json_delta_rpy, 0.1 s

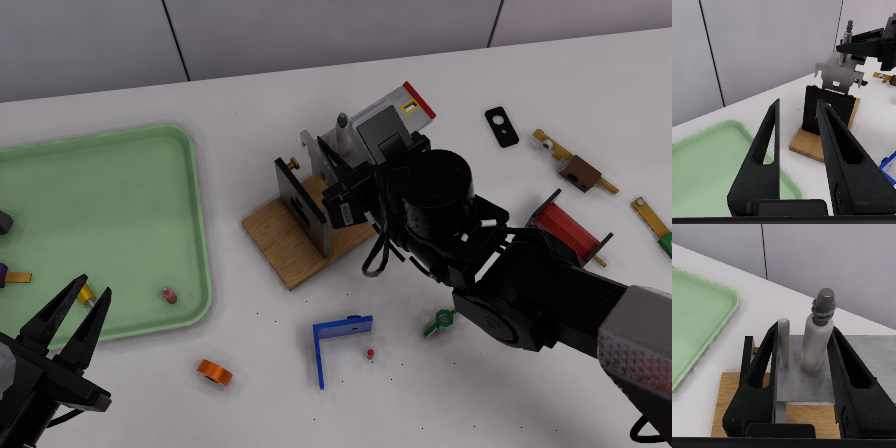R 431 -5 196, 86 44 -27, 46 -89 1, 28. L 283 229 257, 82 -58 0, -58 -82 0, 22. Camera 71 47 912, 36 -5 -93, -14 -99 0

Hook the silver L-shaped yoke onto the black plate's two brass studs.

{"right": {"position": {"x": -2.2, "y": 4.0, "z": 0.0}, "grip": 0.00}}
